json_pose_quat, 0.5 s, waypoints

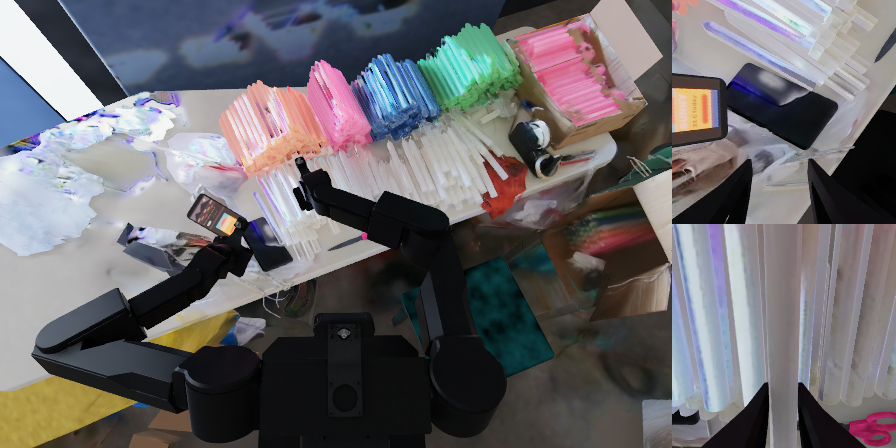R 508 69 113, 13 7 -99, 40 -91 -2, 19. L 348 249 168, 44 -25 -86, -51 -86 -1, 39. Camera 11 7 1277, 34 0 -94, -2 -100 -1
{"right": {"position": [0.508, 0.069, 0.113], "rotation": [0.023, -0.976, -0.206, -0.072], "gripper": 0.019}, "left": {"position": [0.348, 0.249, 0.168], "rotation": [0.066, 0.930, -0.256, 0.253], "gripper": 0.039}}

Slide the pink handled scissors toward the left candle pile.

{"right": {"position": [0.506, 0.072, 0.109], "rotation": [0.021, -0.975, -0.209, -0.070], "gripper": 0.000}, "left": {"position": [0.348, 0.249, 0.169], "rotation": [0.067, 0.931, -0.256, 0.253], "gripper": 0.040}}
